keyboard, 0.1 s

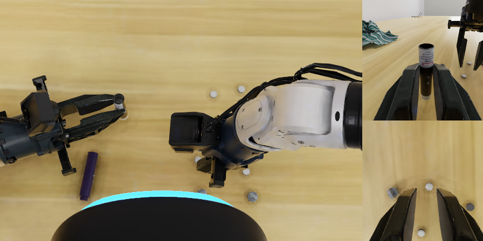R 37 811 208, -38 93 1, 8 2 100, 19. L -66 773 257, 95 -1 32, 32 -1 -95, 12. Camera 842, 1 95 30, 100 -1 0

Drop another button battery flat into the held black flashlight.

R> f4 w1 L> x12
